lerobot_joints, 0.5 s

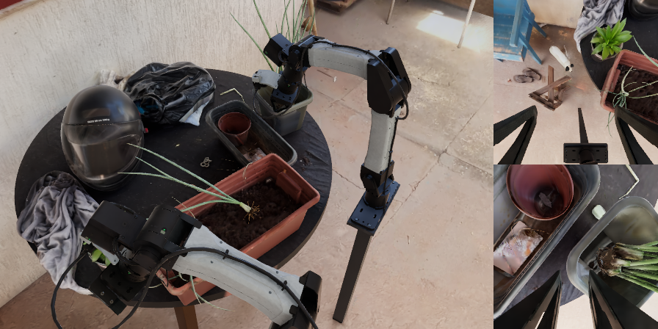R joints -11 95 83 -58 1 -29, 369 -381 158, 32 -7 -95, 28 -95 17, 35. L joints 12 78 99 -84 6 11, 279 355 310, 47 1 -88, 0 -100 -1, 98. Camera -146 610 1090, 36 -57 -73, -85 -53 0
{"right_j1.pos": -10.8, "right_j2.pos": 95.3, "right_j3.pos": 82.6, "right_j4.pos": -58.3, "right_j5.pos": 0.6, "right_j6.pos": -28.6, "right_grip.pos": 36, "left_j1.pos": 12.5, "left_j2.pos": 77.6, "left_j3.pos": 99.4, "left_j4.pos": -83.9, "left_j5.pos": 5.7, "left_j6.pos": 11.2, "left_grip.pos": 100}

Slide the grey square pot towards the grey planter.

{"right_j1.pos": -10.8, "right_j2.pos": 97.0, "right_j3.pos": 82.1, "right_j4.pos": -57.9, "right_j5.pos": 0.5, "right_j6.pos": -28.5, "right_grip.pos": 34, "left_j1.pos": 12.5, "left_j2.pos": 77.6, "left_j3.pos": 99.4, "left_j4.pos": -83.9, "left_j5.pos": 5.7, "left_j6.pos": 11.2, "left_grip.pos": 100}
